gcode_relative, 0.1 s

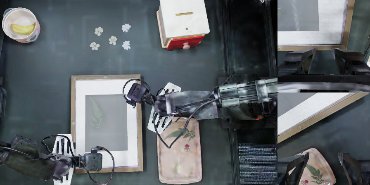R -33 -158 72, -1 2 -100, 89 -45 -2, 57. L -176 137 39, -1 -1 -100, -100 -1 1, 37. Camera -79 -55 810, 14 -4 -99, -1 -100 4

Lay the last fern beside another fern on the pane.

T1 G91 G1 X0.4 Y-3.4 Z0.2 A-0.1 B0.0 C1.0 S57.5
T2 G91 G1 X0.0 Y0.0 Z0.0 A0.0 B0.0 C0.0 S36.5
